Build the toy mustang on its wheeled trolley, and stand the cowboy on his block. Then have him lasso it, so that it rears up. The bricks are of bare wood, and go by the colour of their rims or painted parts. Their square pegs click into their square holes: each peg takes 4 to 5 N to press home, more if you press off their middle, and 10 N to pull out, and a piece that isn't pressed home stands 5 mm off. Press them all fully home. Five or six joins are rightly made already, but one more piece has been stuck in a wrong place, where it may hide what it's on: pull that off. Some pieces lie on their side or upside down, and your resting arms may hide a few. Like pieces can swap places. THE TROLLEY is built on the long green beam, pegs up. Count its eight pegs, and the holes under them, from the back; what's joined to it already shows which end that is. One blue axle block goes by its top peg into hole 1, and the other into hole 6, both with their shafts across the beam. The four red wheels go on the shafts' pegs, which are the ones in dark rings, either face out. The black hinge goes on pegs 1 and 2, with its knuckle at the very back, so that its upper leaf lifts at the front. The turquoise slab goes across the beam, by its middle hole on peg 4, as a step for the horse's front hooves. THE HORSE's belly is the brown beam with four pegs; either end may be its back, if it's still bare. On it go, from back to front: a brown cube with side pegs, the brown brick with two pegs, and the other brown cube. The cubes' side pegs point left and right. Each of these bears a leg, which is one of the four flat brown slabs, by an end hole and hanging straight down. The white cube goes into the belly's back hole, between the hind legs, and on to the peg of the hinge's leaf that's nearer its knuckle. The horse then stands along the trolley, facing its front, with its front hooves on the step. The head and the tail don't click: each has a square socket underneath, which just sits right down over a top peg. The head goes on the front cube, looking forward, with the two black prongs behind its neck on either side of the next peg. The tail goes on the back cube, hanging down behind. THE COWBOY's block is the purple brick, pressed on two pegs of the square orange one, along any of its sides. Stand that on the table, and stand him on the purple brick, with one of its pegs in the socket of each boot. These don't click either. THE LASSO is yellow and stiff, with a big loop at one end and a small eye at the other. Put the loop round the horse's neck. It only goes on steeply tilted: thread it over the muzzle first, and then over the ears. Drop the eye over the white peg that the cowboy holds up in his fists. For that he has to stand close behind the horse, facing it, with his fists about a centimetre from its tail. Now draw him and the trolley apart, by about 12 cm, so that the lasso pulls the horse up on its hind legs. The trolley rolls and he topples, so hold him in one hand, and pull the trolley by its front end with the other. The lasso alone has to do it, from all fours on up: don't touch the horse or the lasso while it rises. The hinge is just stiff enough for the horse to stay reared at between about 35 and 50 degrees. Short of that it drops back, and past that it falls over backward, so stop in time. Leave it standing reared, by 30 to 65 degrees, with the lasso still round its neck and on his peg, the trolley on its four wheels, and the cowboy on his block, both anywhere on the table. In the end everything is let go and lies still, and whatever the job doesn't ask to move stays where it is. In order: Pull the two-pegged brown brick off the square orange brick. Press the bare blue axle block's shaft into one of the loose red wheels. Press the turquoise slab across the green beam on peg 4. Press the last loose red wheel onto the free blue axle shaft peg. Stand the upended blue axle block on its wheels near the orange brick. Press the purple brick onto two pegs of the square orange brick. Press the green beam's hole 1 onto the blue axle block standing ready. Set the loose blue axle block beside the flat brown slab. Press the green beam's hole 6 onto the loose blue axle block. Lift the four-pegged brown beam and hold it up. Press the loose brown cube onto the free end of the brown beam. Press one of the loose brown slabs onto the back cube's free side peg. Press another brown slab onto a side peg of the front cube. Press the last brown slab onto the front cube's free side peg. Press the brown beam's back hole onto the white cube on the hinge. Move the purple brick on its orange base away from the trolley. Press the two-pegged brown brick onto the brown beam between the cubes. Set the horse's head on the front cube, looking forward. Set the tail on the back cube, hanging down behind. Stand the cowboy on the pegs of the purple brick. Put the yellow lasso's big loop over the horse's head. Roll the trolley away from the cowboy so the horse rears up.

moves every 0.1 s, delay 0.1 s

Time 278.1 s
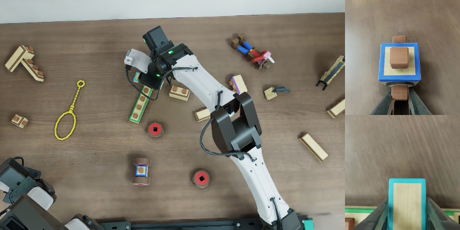C570 R474716364451586517533501594031 L378724278430569517524500597013

R505520490493500497490
R504519488492499498490
R503519488492499499490
R506520491494501497490
R508521494495502495490
R511523495496502493490
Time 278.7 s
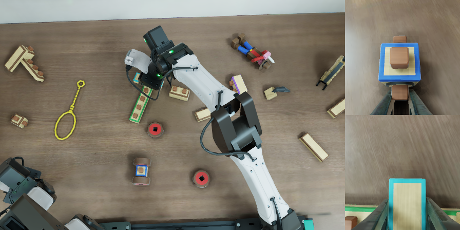C570 R474716363450585515532502595031 L378724278430569517524500597013

R511523496497503492490
R511523496497503493490
R511522496496503493490
R511523495496502493490
R510522496497502493490
R510522496497502493490
R511522496496503493490
R511522496496503493490
R510522496497503493490
R503505499499501498490
R496487502502499503490
R500475503502501499490
R505463503501503496490
R502467508504503498490
R496474514508503501490
R496483512508503502490
R495486511507502502490
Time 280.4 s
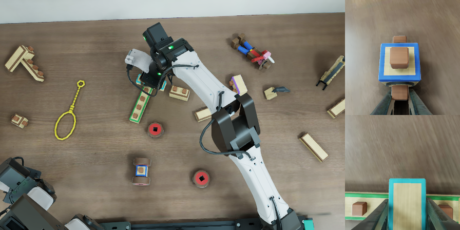C570 R477714361455589512533505594031 L378724278430569517524500597013

R497487507505502501490
R497486506505502501490
R497489506504502501490
R497490506504502501490
R497488506504502502490
